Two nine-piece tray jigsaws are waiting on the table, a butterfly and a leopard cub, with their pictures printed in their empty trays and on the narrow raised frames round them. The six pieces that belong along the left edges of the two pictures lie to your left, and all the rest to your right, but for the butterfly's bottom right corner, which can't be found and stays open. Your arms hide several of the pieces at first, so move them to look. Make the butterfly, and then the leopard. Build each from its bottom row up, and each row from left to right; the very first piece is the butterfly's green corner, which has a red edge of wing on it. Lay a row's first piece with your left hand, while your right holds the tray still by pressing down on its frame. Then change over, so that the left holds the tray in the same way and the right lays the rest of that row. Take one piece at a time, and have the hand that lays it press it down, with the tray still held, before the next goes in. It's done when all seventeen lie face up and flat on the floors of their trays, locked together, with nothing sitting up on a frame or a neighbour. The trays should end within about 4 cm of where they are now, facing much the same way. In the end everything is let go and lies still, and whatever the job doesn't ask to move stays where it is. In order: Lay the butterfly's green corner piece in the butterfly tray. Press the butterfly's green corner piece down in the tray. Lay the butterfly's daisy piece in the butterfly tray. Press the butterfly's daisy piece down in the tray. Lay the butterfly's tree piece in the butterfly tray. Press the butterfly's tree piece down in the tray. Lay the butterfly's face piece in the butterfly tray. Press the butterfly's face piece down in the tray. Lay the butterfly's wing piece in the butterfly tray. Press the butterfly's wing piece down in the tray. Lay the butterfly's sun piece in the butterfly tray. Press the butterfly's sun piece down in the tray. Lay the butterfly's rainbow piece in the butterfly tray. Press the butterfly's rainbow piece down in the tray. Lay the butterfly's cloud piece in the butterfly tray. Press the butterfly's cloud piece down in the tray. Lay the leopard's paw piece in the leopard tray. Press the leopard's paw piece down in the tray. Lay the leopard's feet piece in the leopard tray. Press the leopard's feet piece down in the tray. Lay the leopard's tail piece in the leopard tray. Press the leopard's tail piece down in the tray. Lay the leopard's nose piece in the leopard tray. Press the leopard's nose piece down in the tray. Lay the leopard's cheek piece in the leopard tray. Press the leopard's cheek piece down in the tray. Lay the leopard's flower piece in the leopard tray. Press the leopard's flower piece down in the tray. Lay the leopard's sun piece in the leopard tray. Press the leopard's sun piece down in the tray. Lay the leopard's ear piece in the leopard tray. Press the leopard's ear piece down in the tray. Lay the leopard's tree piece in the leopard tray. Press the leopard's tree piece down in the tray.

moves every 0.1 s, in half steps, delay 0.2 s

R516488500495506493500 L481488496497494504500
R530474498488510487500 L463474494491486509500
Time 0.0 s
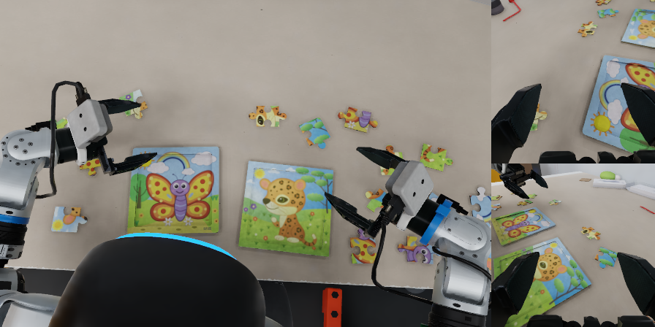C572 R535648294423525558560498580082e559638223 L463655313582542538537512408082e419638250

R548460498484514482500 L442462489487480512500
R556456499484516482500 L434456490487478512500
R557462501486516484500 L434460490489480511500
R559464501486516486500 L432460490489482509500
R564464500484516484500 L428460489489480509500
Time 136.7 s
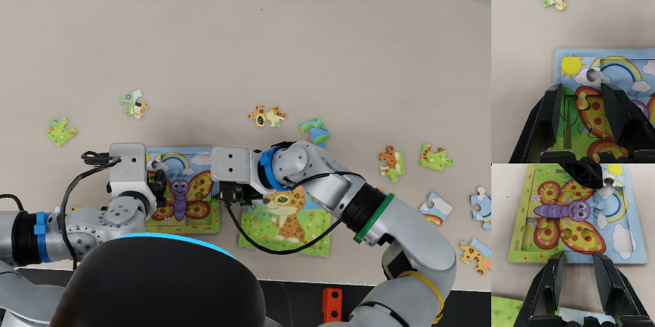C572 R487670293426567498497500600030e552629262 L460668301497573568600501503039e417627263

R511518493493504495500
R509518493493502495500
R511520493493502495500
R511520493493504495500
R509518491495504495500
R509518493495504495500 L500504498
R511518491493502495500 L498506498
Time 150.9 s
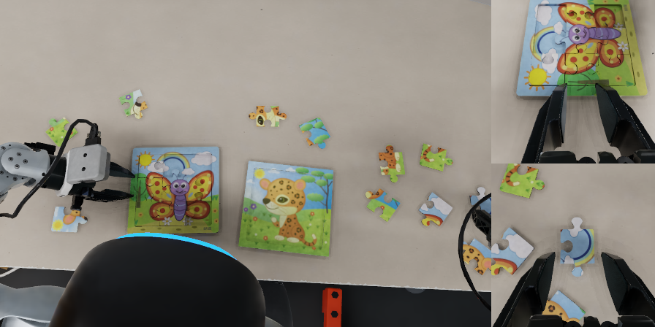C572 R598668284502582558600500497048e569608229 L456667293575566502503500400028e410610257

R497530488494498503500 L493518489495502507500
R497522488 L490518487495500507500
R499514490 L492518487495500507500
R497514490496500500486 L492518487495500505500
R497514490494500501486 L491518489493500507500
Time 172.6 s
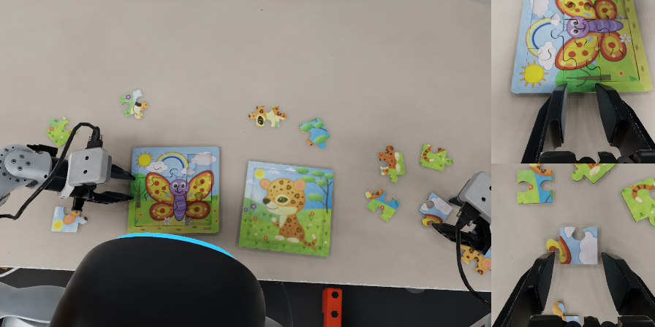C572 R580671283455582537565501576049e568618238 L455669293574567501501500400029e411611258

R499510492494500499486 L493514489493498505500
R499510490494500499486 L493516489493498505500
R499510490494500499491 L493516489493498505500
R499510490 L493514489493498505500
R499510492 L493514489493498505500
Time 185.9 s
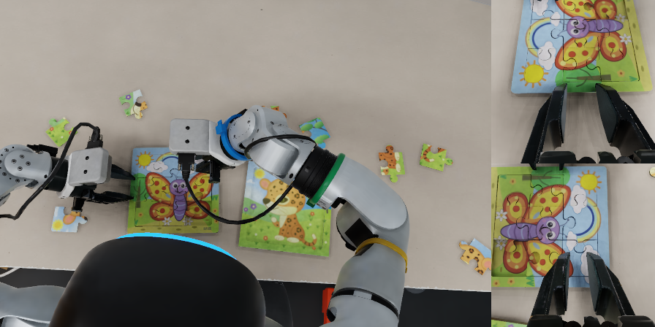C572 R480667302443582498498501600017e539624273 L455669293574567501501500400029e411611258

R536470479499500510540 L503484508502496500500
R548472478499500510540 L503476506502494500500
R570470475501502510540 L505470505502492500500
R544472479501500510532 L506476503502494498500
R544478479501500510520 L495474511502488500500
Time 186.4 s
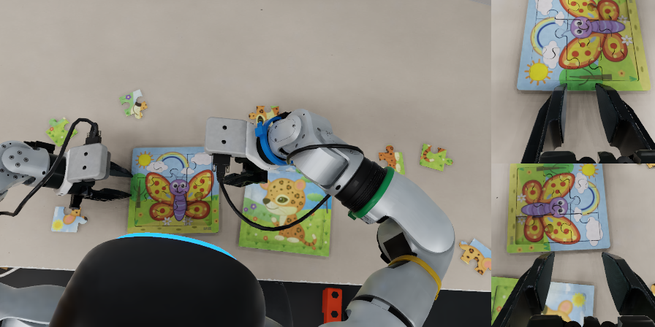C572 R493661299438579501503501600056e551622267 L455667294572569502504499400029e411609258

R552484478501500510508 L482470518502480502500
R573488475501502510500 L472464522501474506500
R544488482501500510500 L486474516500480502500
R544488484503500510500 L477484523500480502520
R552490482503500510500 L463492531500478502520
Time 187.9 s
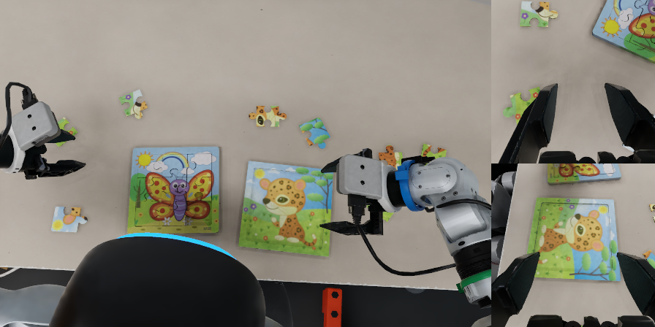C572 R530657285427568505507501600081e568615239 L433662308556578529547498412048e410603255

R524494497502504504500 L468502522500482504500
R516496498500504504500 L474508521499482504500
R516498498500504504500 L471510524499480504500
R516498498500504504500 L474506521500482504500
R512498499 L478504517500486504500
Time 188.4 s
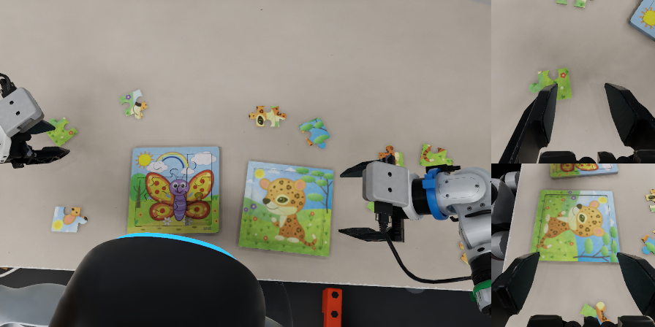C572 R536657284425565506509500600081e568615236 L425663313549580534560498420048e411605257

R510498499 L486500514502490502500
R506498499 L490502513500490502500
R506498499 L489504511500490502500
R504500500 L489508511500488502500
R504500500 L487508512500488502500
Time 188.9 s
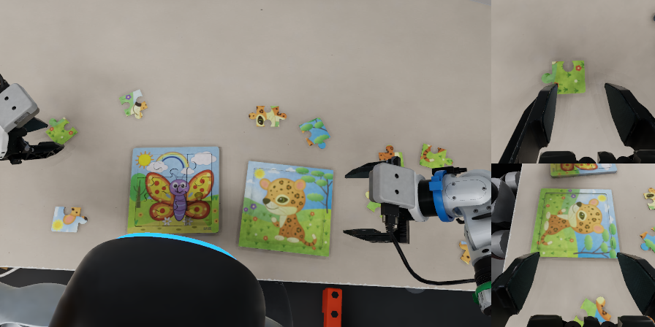C572 R538657283424565507509500600081e568615236 L421665315543582537567498426048e411606258

Re500488502 L493504509502492502500
Re500488502 L495500507
L499494506
R500504498 L500494504
L500494504
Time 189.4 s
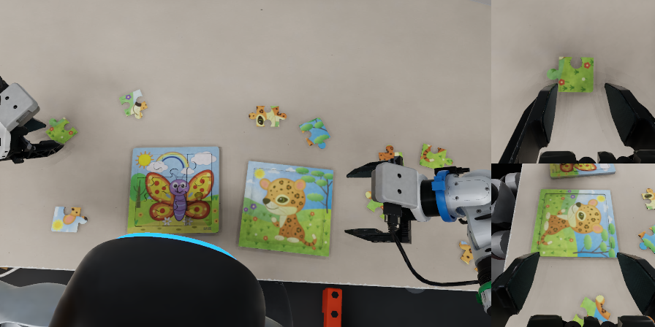C572 R538656283424564507510500600081e569614236 L420667316540583539571499430048e411608259

L500494504
L499494504
L499496504
L498496502
hold
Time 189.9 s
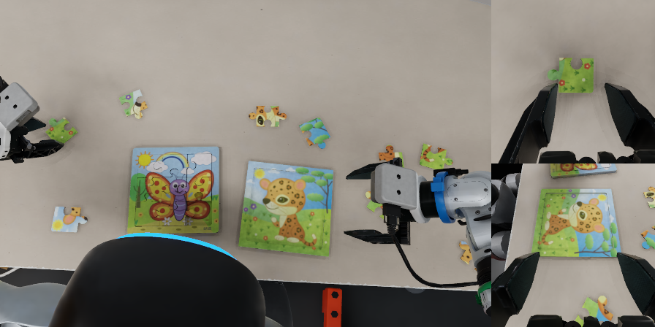C572 R538657283423564507510501599081e568614236 L420667316540583540571499430048e411607259

hold
hold
hold
R490528501500502498460 L498504502
R482556500500502496460 L498506502500502500500
R475574497498500496462 L496508502
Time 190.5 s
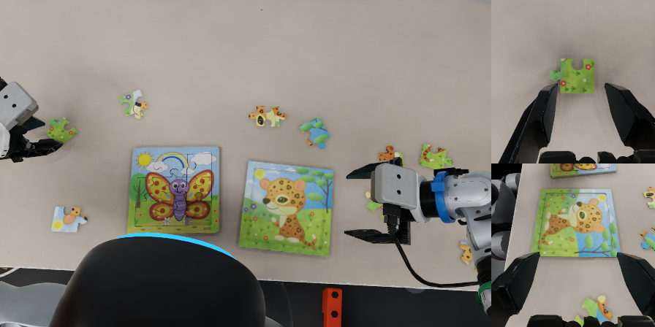C572 R538657283424564508510500599075e568614237 L420667317540582540571500430048e411607259

R479562494497498494481 L500508500
R483544496497498494493 L500508500
R491530495497498494500 L500514500498504500500
R494522497 L500522500
R499516494498500496500 L499528494496504500500
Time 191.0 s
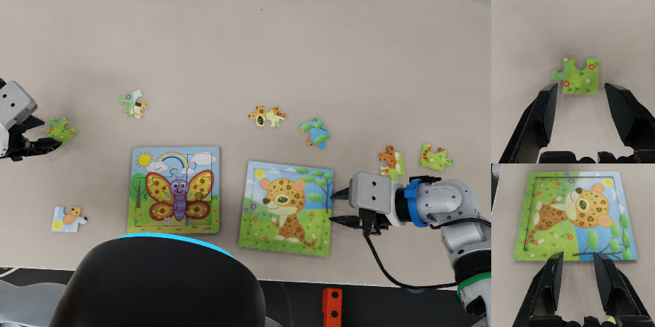C572 R534668284425566508511501599031e567619238 L419667317540582541571500430048e411609260

R503516490496500497500 L499528490494504503500
R503516488494500497500 L499522488494502503500
R502518486492498497500 L499516492
R502518486492500497500 L499512492496502502486
R500516486494500497500 L499512492496502502486
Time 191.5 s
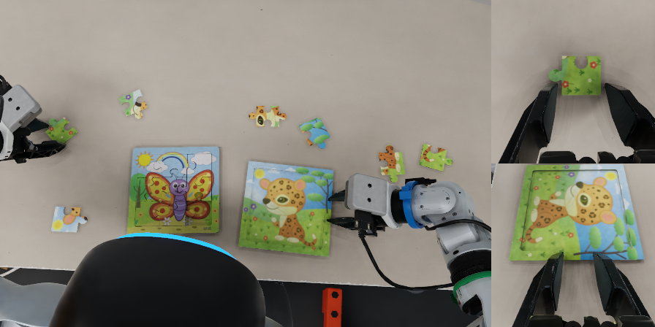C572 R534670284426567508512501599031e567620238 L419670317541582539570499429048e412611261

R500516486494500497500 L501512492496502500492
R500516486494498497500 L501512492
R500516486492498497500 L501512492
R500516486492498497500 L501512492
R500516486494500499500 L501502494498500500506
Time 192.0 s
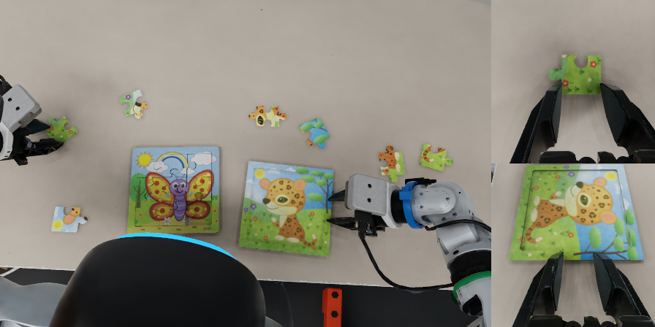C572 R534670284426567508511500599031e567620238 L419670317541582540570500428038e412611261

R500516486494500499500 L502494498
R501514488494500499500 L502490500
R501514488492500499500 L498484500
R500514486492500499500 L498480500
R500514486492500499500 L499474504
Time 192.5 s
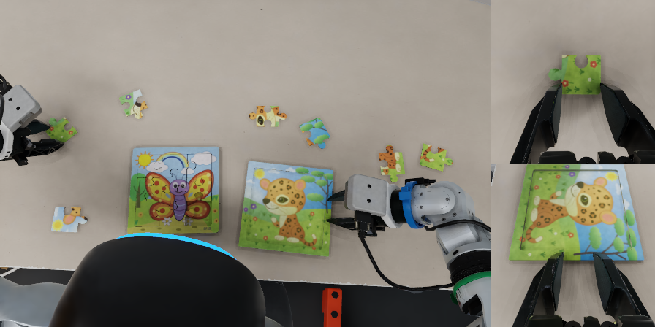C572 R534670284426567508511500599031e567620238 L419670317541583539570499428038e412611261

R501514488492500497500 L501470508
R501514488492500497500 L501474510506500499500
R501516488492500499500 L501480510506500499500
R501516488494500499500 L501484512508500499500
R500514486494500499500 L501484512508500499500
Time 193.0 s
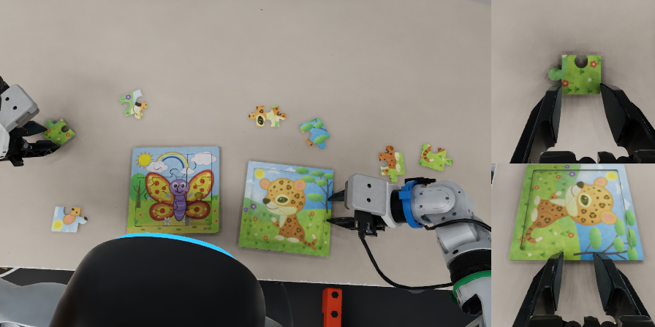C572 R534670284426567508511500599031e567620238 L419669316540584536570497428038e412609260

R501514488494500497500 L501482512508500497500
R500514486492500497500 L501482512506500497500
R500516486492500497500 L501486510
R503516488494500499500 L499492506
R503516488494500499500 L498496502
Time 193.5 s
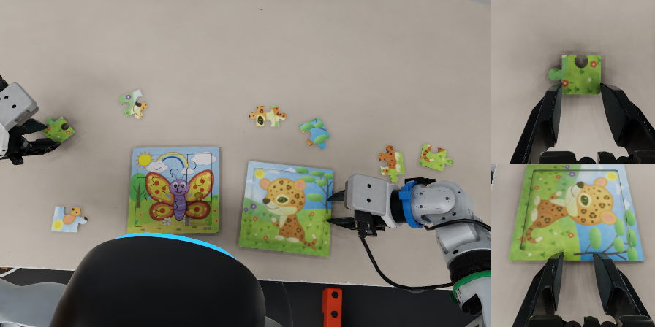C572 R534670284426567508511500599031e567620238 L419667316541583538569498428038e412609260

R501514488494500499500
R501514488492500497500
R501514488492500497500
R503516488492502497500
R503516488494502497500
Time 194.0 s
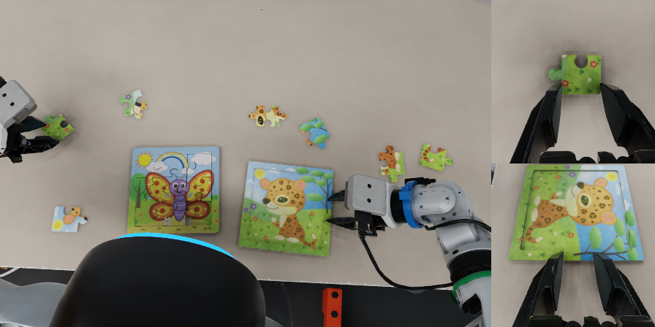C572 R534670284426567508511500599031e567621238 L419667317541583538570499428038e412608260

R503514488494500497500
R502516486492500497500 L521488491502508500500
R502516486492500499500 L542474483502514500500
R503516488494500499500 L567476472500520500500
R501514488494500499500 L582488462498522498500
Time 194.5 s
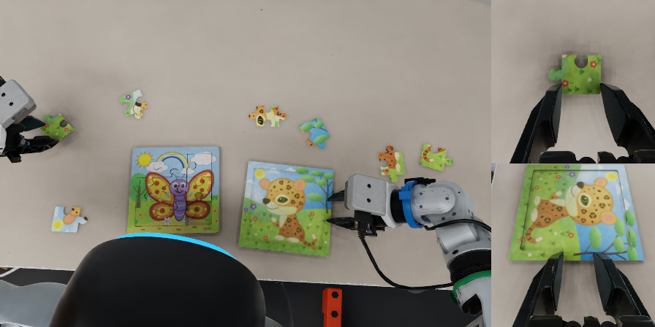C572 R534670284426567508511500599031e567620238 L420665317541582539568500427038e411607259

R500514486492500497500 L588494461498522498500
R500514486492502497500 L559498473498516498500
R503516488492502497500 L559504471498516498500
R503516488494500499500 L565502470500516500500
R503516488494500499500 L582502462498522500500
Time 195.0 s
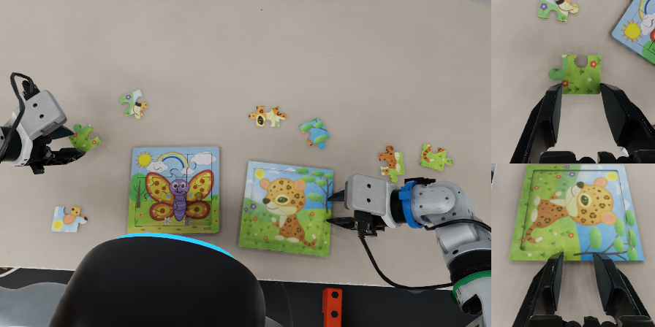C572 R534670284426567508511500599031e567620238 L434662310546582533558500418038e411601256

R500514486492500499500 L584502459498522498500
R500514486492500497500 L584502459498522500500
R501514488492500497500 L585504457498522500500
R503516488492502497500 L559504471498516500500
R503516488494500497500 L557504469498516498500
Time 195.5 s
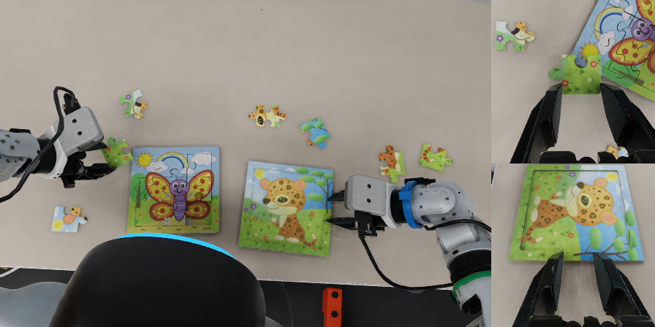C572 R534670284426567508511500599031e567620238 L449661303550582526546500411038e411600256

R503516488494500497500 L564504466500518498500
R502516486492500497500 L583502458500522498500
R502516486492500499500 L585502455498522500500
R503514488494500499500 L583504456498524500500
R501514488494500499500 L579504454498524502500
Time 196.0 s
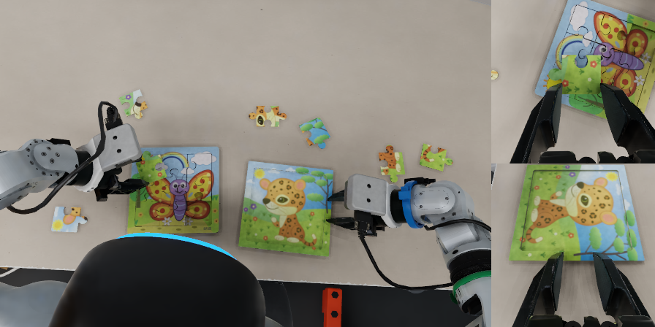C572 R534670284426567508511500599031e567620238 L463661297554582520535500406038e412603260

R500514486492500497500 L577504454498522502500
R501514488492500497500 L577504452498522502500e534550550
R503516488492502497500 L577506452498522502500e543552551
R503516488494502497500 L575502455500522502500
R503514488494500499500 L573502457500522502500
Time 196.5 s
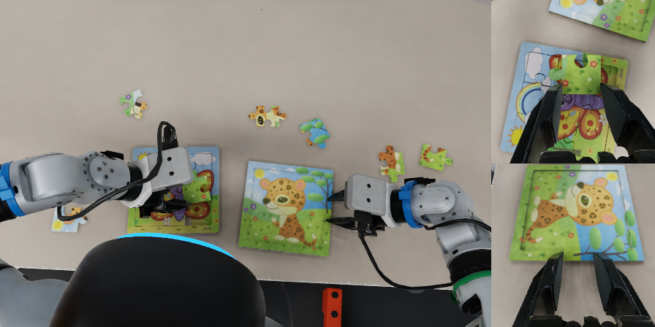C572 R534670284426567508511500599031e567620238 L481661289557582511519499402038e417611269

R502514486494500499500 L567504457498522502500
R502514486492500499500 L544506468499516504500
R501514488492500497500 L533514476499514504500
R501514488492500497500 L531518476498514502500
R501514488492500497500 L534520478500516500500
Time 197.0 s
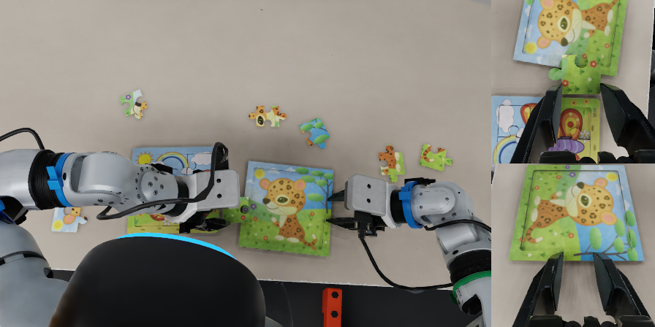C572 R534670284426567508511500599031e567620238 L495661282557582503506500400038e429619279

R503516488494502497500 L527516487504514501500
R503516488494502499500 L523512489504512501500
R502514486494500499500 L521508487502510500500
R502514486492500499500 L517510490502510500500
R501514488492500497500 L515510490502510500500
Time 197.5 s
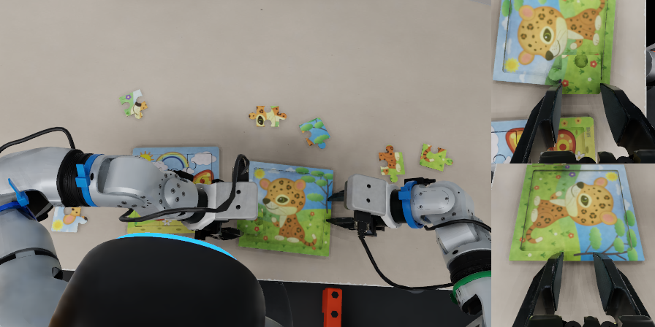C572 R534670284426567508511500599031e567620238 L501665278556583498498498400038e434622281

R501514488492500497500 L517510490504512500500
R501516488492500499500 L517510490504512498500
R503516488494500499500 L515508490504510498500
R503514488494500499500 L511504493502508498500
R503514488494500497500 L509500491502506498500
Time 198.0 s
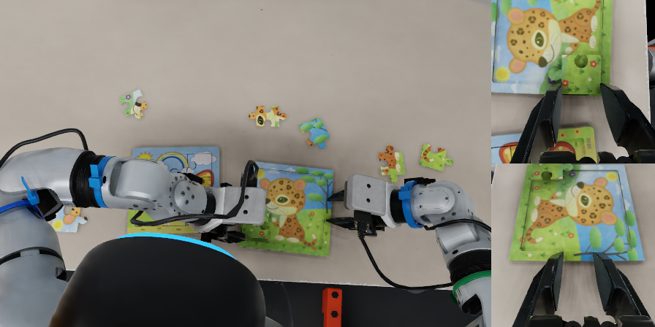C572 R534670284426567508511500599031e567620238 L503667277556583495493499400038e437623282

R501514488492502497500 L507498493
R503514488492502497500 L507498493
R502516486492500497500 L507498491
R503516488494500499500 L505498493
R503514488494500499500 L503498496
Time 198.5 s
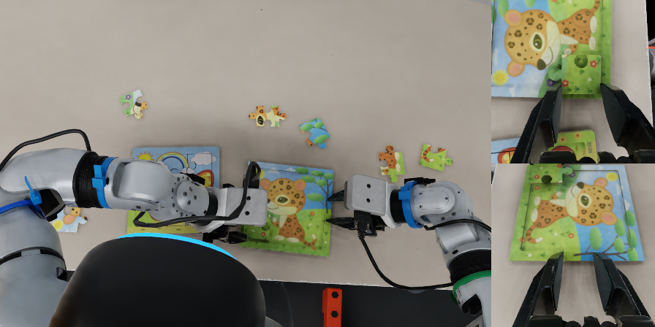C572 R534670284426567508511500599031e567620238 L504668277556583495492499400038e437624282

R503514488494500499500
R503514488492502497500
R503514488492502497500
R503514488492502497500
R503516488492500497500
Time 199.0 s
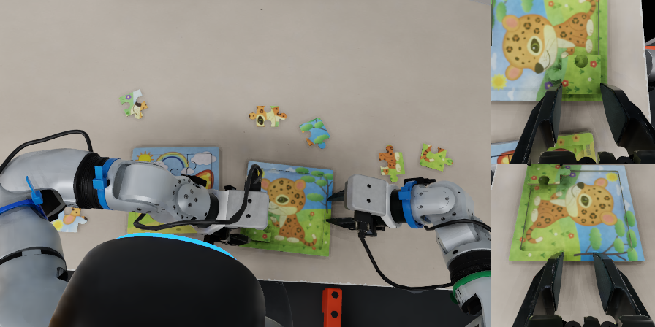C572 R534670284426567508511500599031e567621238 L504667276556582494491500400038e438624282

R503516488494500497500
R503516488494500497500 L502498500
R503514488494500499500 L502496500
R502514486492500499500 L502504500
R503514488494500499500 L502510500
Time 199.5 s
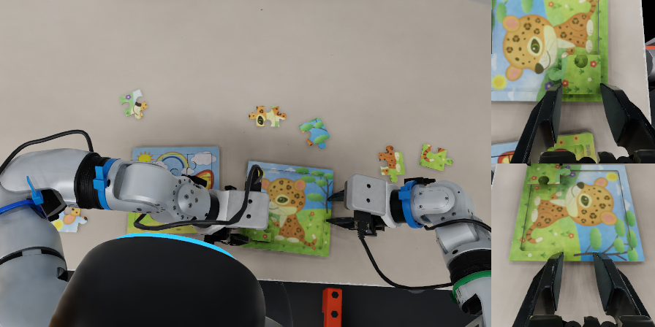C572 R534670284426567508511500599031e567620238 L504667276556583495490500400038e438624282

R503514488492502497500 L502514500
R503514488492502497500 L500512500
R503514488492502497500 L500506500
R503516488492502497500
R503516488494500497500
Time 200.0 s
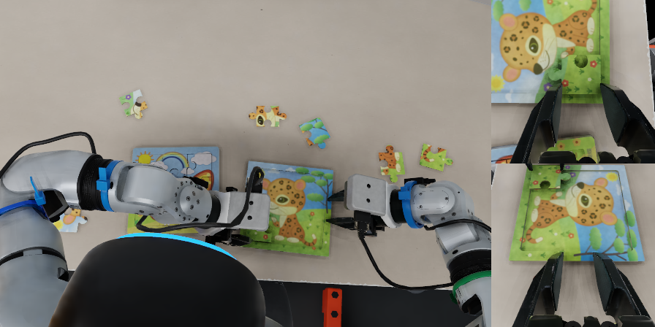C572 R534670284426567508511500599031e567620238 L504669276556583495490501400038e438625282

R503516488494500497500
R502516486492500499500
R502514486492500499500
R503514488494500499500
R503514488494502497500
R503514488492502497500
R503514488492500497500
R503516488492500497500
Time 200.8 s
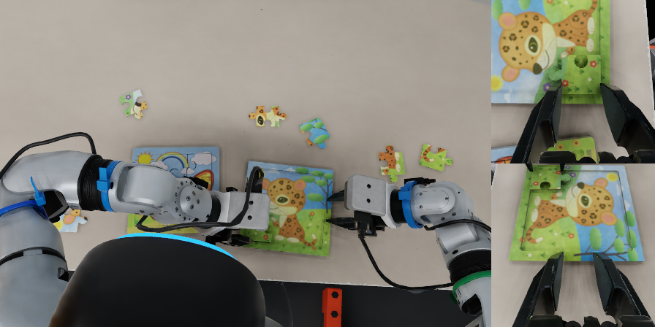C572 R534670284426567508511500599031e567621238 L504669276556583495491500400038e438625282

R503514488492500499500
R503514488494500499500 L500500500500500500514
R503514488494500499500 L500500500500500500510
R503514488494502497500 L500500500500500500505
R503514488492502497500
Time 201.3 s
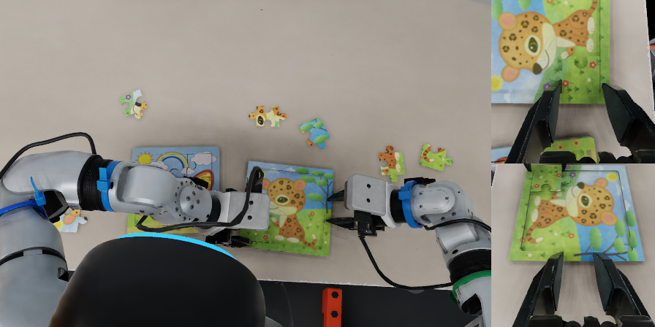C572 R534670284426567508510500599031e567621238 L504669276556582495491500400046e438625282

R503514488492502497500
R503516488492500497500
R503516488492500497500 L500492500
R503516488494500499500 L500482500
R503514488494500499500 L510484499500500500467
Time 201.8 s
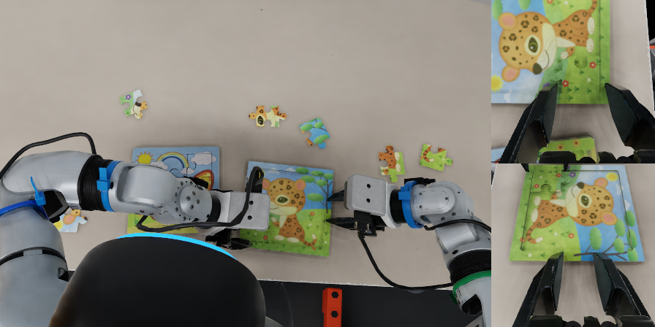C572 R534670284426567508511500599031e567620238 L505669276556582495491500400048e438625282

R503514488494500499500 L522490495498500500467
R503514488492502497500 L520502498498500500480
R503514488492502497500 L512506503
R503514488492502497500 L504510503
R503516488492502497500 L502512504
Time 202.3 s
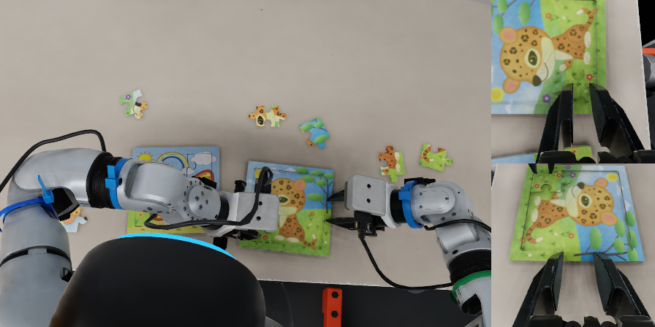C572 R534670284426567508510500599031e567621238 L508668276556582493490499400016e441625283

R503516488494502497500 L496514502
R503516488494500497500 L494514501500500504500
R503514488492500497500 L494510501
R503514488492500497500 L490512499501500506500
R503514488492500499500 L484514500499498508500
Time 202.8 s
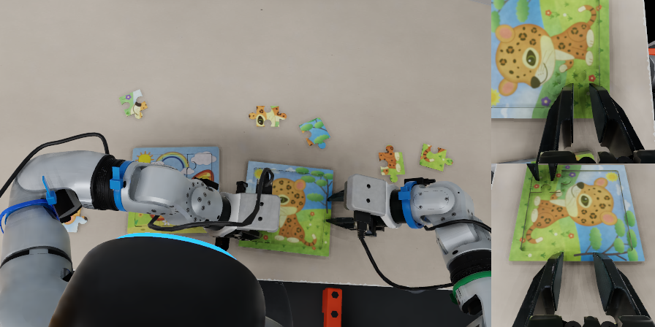C572 R534670284426567508511500599031e567620238 L508669276557582494490499400016e442626283

R503514488494500499500 L482516500499498508500
R503514488494500499500 L480518498499498510500
R503514488494502497500 L482518498499498508500
R503514488492502497500 L482516498499500510500
R503514488492502497500 L482516498499500510500
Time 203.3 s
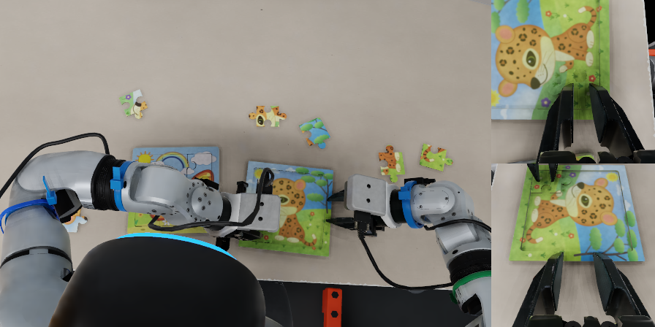C572 R534670284426567508510500599031e567621238 L508670276557582494491499400016e442626283

R503516488492500497500 L482516498499500510500
R503516488494500499500 L482516498499500510500
R503514488494500499500 L482516498499500510500
R503514488494500499500 L482516498499500510500
R503514488492502497500 L482516498499500510500
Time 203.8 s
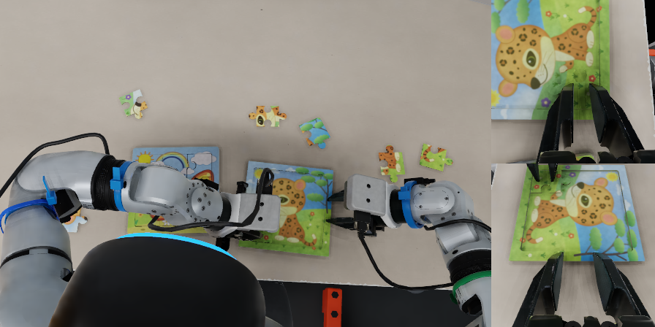C572 R534670284426567508511500599031e567620238 L508670276557582494491499400016e442626283

R503514488492502497500 L482516498499500510500
R503514488492502497500 L482516498499500510500
R503514488492502497500 L482516498499498510500
R503514488492500497500 L482516498499500510500
R503514488494500499500 L482516498499500510500
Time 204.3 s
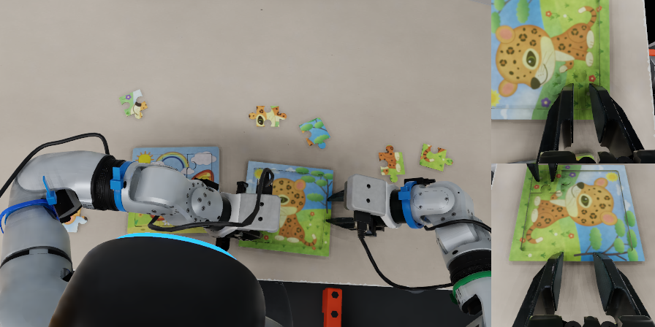C572 R534670284426567508511500599031e567620238 L508670276557582494491499400016e442626283

R503516488494500499500 L491502495501500506500
R503514488494500499500 L501488492500500502500
R503514488492500497500 L498476498499500492500
R503514488492500497500 L495466505498502480500
R499506494494500499500 L486474536498502470514
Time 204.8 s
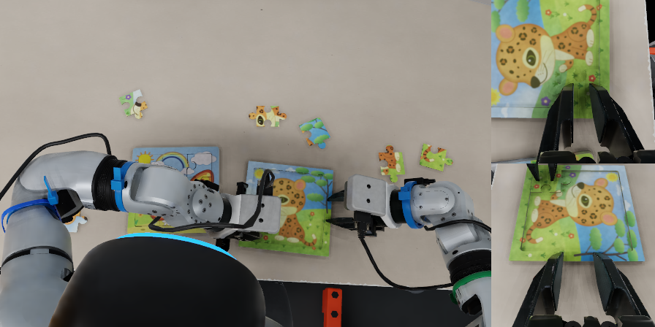C572 R534670284426567508511500599031e567620238 L508669276556583495491500400016e441626282

R498498500498500500500 L479488559500504468514
R497490508500500502500 L473498576502504468508
R497488508 L481500555501506478500
R499478508502500498500 L493496529503504488500
R499466508501500494500 L501494510501502496500
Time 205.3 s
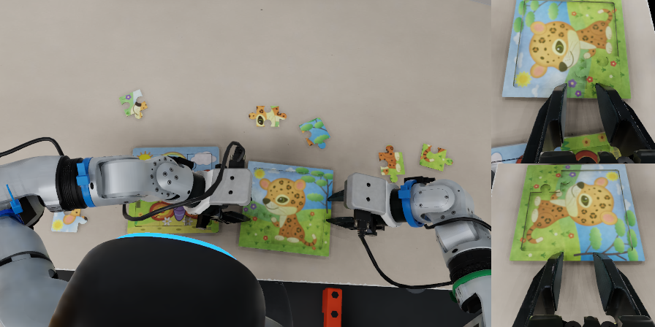C572 R534670284426567507511501599031e567620239 L503667285571570492491498400029e430624278

R513452521502496484500 L499498504
R526450531501496476500 L499498504
R546466543498496470519 L499498504
R560486547496496470519 L499498504
R555500542497498476511
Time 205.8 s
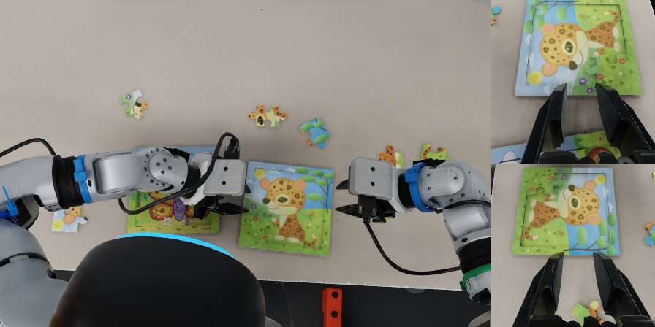C572 R537663288434575506509500600035e567616241 L503667287573568491489499401029e429624277

R561504539497498474500
R561502539497498474500
R557502541497498476500
R539504521498500484500
R532510514498498486500
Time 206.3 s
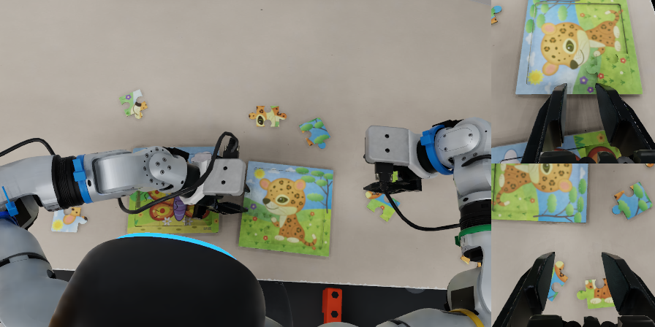C572 R549662298450586503507500600049e564616251 L502667287573568491489499401029e429624277

R526512515498496484500e487488526
R525512519500496484500e484488532
R522512513498498486500
R513514510499498490500
R509506511501498492500
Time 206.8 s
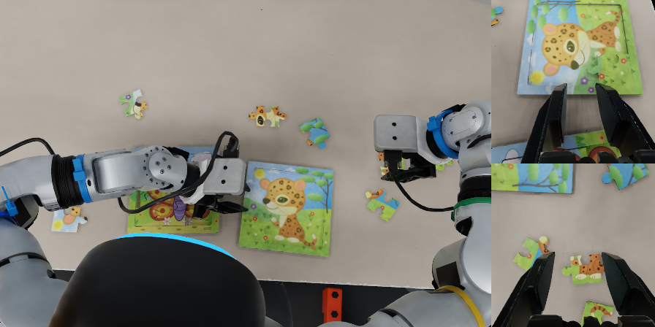C572 R556664302460592501506502600049e561615258 L503666287573568492489499401029e429624277

R509506511501498492500
R507506511501496492500
R505510511501496492500
R509508509501496490500
R503504510501496494500
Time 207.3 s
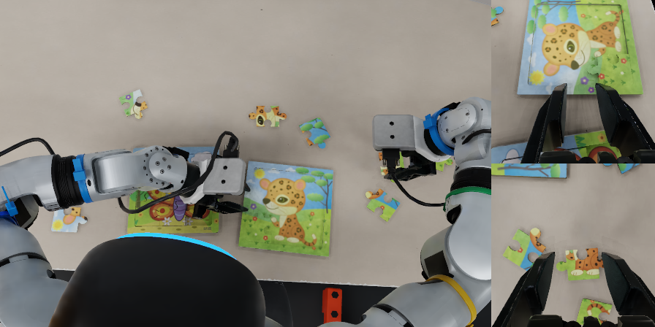C572 R558667303466594500506502600049e559616261 L503666287573568492489499401029e429624277

R501498508
R499496506
R499496504
R497496504
R497494504
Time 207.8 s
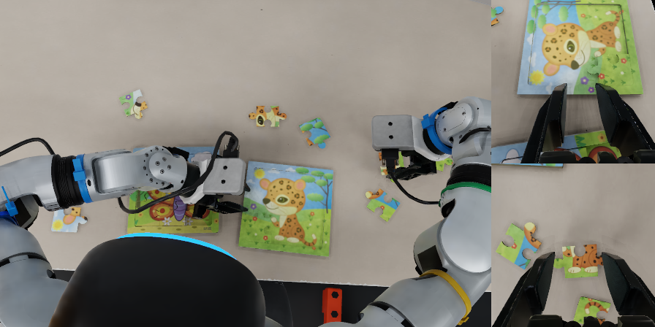C572 R559668304468595499506502600049e557616263 L503666287573568492490499401029e429624277

R499496504
hold
Re504492498
Re505492495
hold
